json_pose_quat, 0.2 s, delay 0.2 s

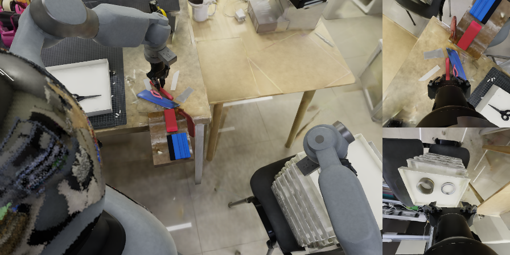R 586 -366 100, 48 -31 -82, 54 84 0, 101. L 591 321 12, -1 1 -100, -96 27 1, 16. Camera 9 -168 950, 45 26 -86, 51 -86 0
{"right": {"position": [0.586, -0.366, 0.100], "rotation": [0.290, 0.270, 0.914, -0.084], "gripper": 0.101}, "left": {"position": [0.591, 0.321, 0.012], "rotation": [0.001, 0.606, -0.796, -0.005], "gripper": 0.016}}

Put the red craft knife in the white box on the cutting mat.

{"right": {"gripper": 0.102}, "left": {"position": [0.594, 0.320, 0.025], "rotation": [0.000, 0.606, -0.796, 0.000], "gripper": 0.000}}
